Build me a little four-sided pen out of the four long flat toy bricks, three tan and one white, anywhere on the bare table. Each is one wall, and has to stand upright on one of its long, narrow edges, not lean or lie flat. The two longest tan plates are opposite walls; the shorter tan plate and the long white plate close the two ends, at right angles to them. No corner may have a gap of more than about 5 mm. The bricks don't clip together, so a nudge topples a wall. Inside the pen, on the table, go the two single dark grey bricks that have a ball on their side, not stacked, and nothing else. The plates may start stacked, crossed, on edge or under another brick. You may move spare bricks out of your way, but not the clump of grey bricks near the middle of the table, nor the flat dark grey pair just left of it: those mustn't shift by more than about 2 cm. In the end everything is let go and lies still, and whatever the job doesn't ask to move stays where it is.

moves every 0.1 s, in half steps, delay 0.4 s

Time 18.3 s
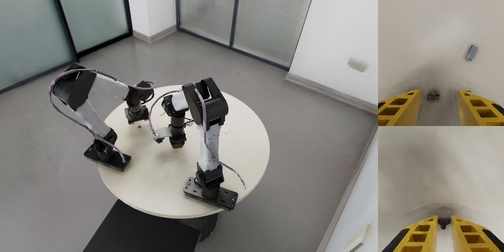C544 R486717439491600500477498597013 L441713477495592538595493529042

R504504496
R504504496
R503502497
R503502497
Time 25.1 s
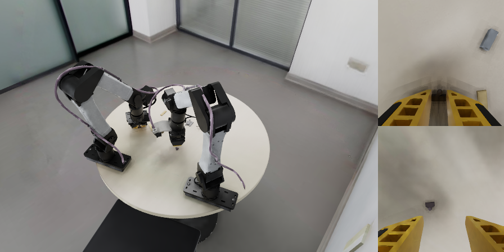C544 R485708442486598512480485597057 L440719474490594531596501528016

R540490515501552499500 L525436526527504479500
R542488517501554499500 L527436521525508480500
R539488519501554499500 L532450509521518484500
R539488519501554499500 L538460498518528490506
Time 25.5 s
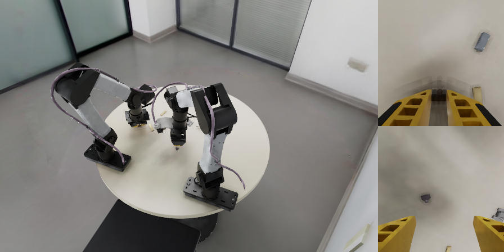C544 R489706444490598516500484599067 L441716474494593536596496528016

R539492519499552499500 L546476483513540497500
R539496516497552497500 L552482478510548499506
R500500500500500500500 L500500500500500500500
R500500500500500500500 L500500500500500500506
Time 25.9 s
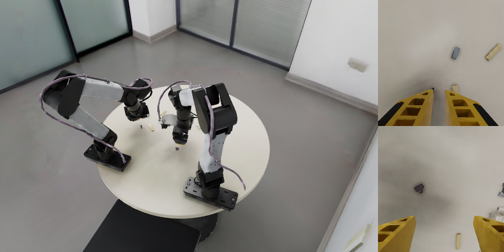C544 R495706445496599516524485596067 L444707476504588547596483523012

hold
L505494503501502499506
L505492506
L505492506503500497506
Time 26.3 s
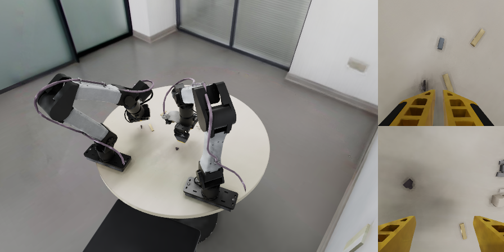C544 R499705447500599515540486591067 L447706473510587548598483510007

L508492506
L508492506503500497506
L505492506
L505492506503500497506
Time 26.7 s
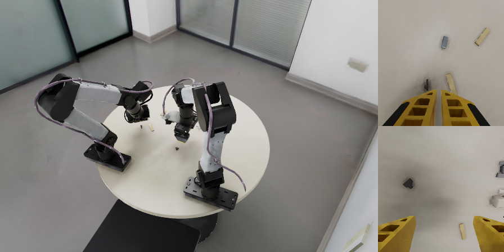C544 R499705447500599515540486591067 L447707473509587548598484511003

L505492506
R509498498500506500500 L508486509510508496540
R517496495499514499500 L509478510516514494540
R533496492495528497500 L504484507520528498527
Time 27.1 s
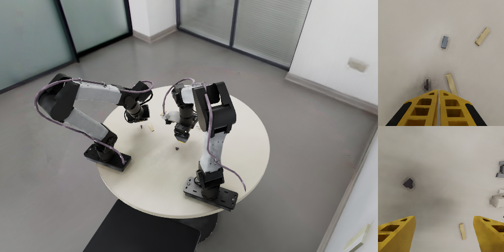C544 R499705447500599515540486591067 L447707473509587548598484511000

R550496490493542495500 L496500498521540505508
R558494494493550495500 L493510495519548510500
R561494497495554494500 L495512497519552512500
R560492498493554493500 L499512496520554514500
R561492499492554491500 L502512493520558514500
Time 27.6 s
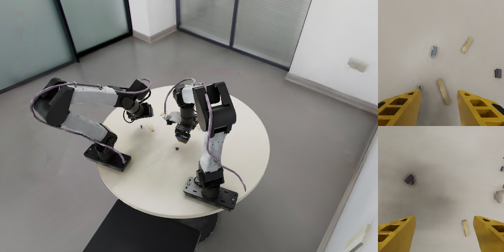C544 R501706445502599511545489589067 L449703476518581556597477502044

R561492499492554491500 L502512493522558513500
R562498498489554491500 L505512493522560513500
R561498497489554491500 L508512491522562513500
R561498497486552491500 L510510491522564513500
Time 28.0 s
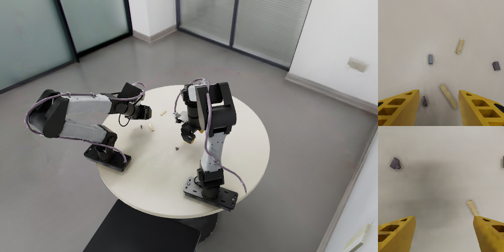C544 R509705442506600503565494576067 L447703477528573562596481479046

R561498494486552491500 L512508489522566513500
R563498495485552492500 L513506488523566511500
R561498494485552492500 L515506487523568511500
R560498495486552494500 L515510484521568511500
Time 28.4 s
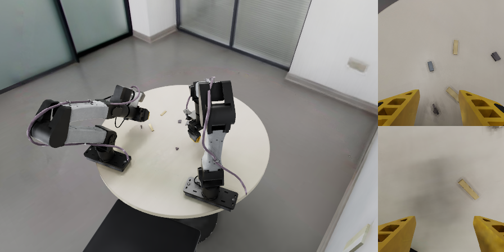C544 R518704441508600494582497557067 L446703479539566564589490456046

R558498494485550495500 L516508485521568511500
R560498492482550495500 L516500488524568508500
R560500492480550496500 L516486497528568507500
R560500492483550496500 L517474507531568505500
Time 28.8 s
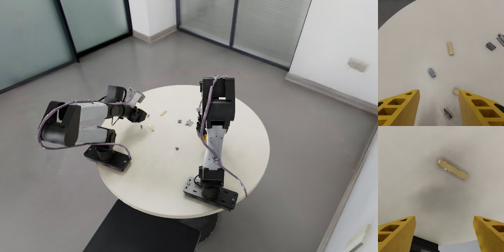C544 R527704439507598482594500534067 L445703480551562560575502434046

R553500493485544498500 L514476506528568504500
R544500493485540498500 L512484505524568503500
R531502496489530499500 L511494501518560500500
R520504498493522498500 L513496502514550495500
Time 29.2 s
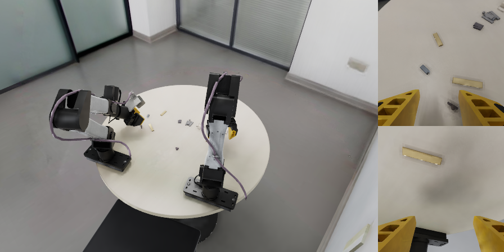C544 R536703438502596471600501509067 L444707479561563547554509417046

R511502498496516498500 L510500499510538494500
R507502499497512500500 L508496503509528492500
R506502498497508500500 L508494503508520491500
R506502498497508500500 L508496503503514489500
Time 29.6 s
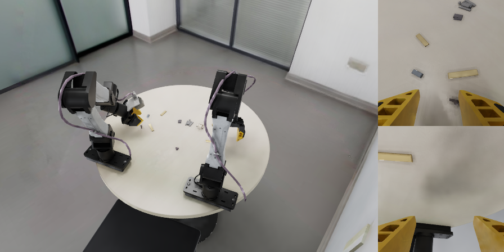C544 R543703437496593464600501491067 L444709478569566529529511405046

R504502499497506500500 L507498499499510490500
R504502499497506500500 L506500500496508490500
R504502499 L506498500496508490500
L505492503499506490500
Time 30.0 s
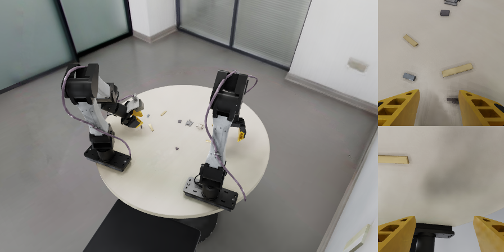C544 R544703437495593464599500488067 L444711477572566520516511402046

L505488506503504489500
L505484509503502489500
L505484509503502489500
L507484507502502490500
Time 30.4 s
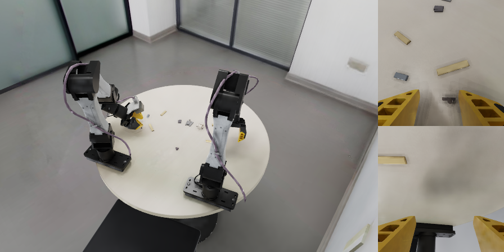C544 R544703436495593463599500486067 L444714475573567514513507401046

L507486507502502490500
L505488506502502490500
L504492502499500493500
L503496500
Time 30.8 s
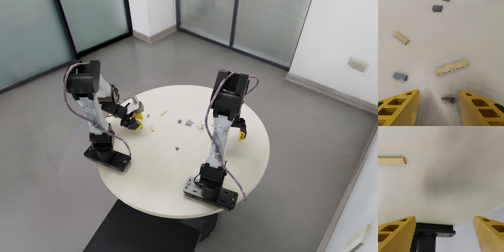C544 R544703436495593463599500485067 L444713475573567514512508401046

L501498501
hold
hold
hold
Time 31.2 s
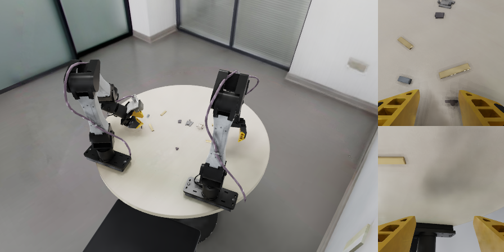C544 R544703436495593463599500485067 L445712476576563514512509401046

hold
L496504498499500501495
L493508495497498500495
L492512494496498501492
L494516490493498501494
L497518487492500500500
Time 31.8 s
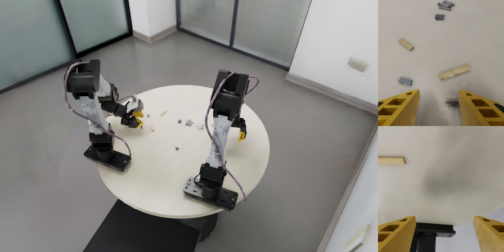C544 R544703436494593463599500485067 L445712477576563514512508401045

L498520486492500500500
L501516486492502500500
L502516485492502500500
L502516485492502500500
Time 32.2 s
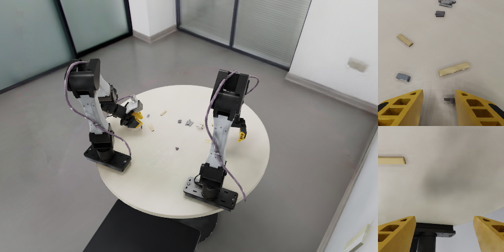C544 R544703436494593463599500485067 L444713476576563514513505401037

L502512487494502500500
L501510489
L500506492
L500506492
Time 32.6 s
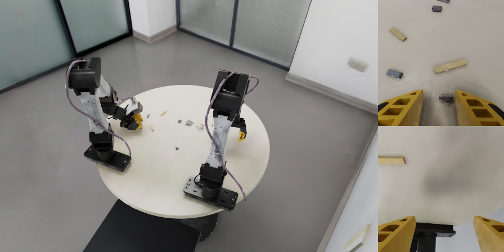C544 R544703436494593463599500485067 L444716475577564510513500401037

L502504493
L500504492
L500504492
L502504493
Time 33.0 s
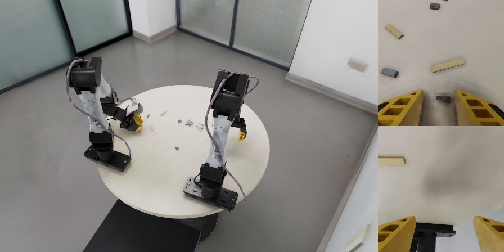C544 R544703436494593463599500485067 L444717474577564509513498401037

L502504493
L500504492
L500504492
L500504492
L500502494
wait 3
L501500499497500500495
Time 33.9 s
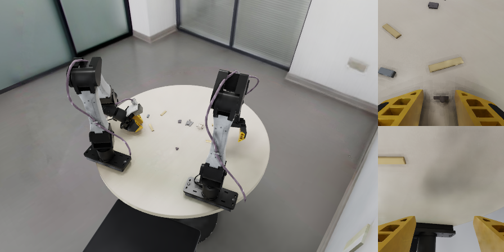C544 R544703436494593463599500485067 L444717473577564508513498401037

L500500500497500500495
L501500501500500500492
L500500503500500500492
L500498503500500500492
L500498503500500500492
L500498503500500500492
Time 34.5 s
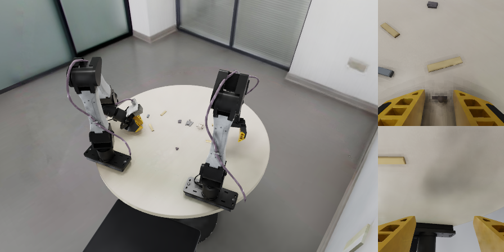C544 R544703436494593463599500485067 L444717473577564508513497401031

L500498503500500500492
L500498503501500501492
L501498504501500501493
L500498503501500501495
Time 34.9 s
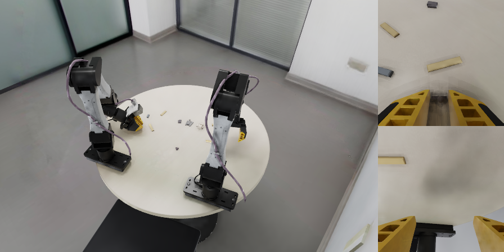C544 R544703436494593463599500485067 L444717473577564508513497401019

L500498503503500500495
L498498504503500500506
hold
hold
